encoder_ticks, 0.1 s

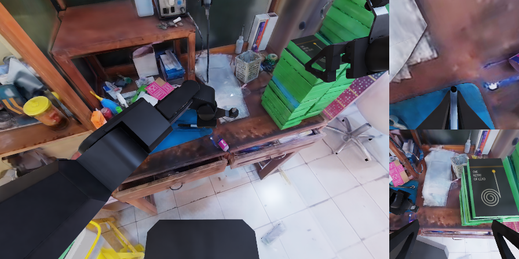R joints -21 36 4 -119 -44 -7 85, 554 -277 326, 69 22 -68, 30 -96 -1, 99. L joints 43 1 -47 48 7 -57 -61, 587 -22 15, 9 -10 -99, -99 6 -10, 8. Torso joints 20. Base. Camera 218 27 581, 53 1 -85, 0 -100 -1
1805,2460,2088,689,1552,1966,3011,99,2537,2060,1514,2595,2127,1404,1353,8,20,0,0,2048

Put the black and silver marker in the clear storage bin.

1805,2460,2088,689,1552,1966,3011,99,2523,2044,1515,2633,2132,1417,1321,0,20,0,0,2047
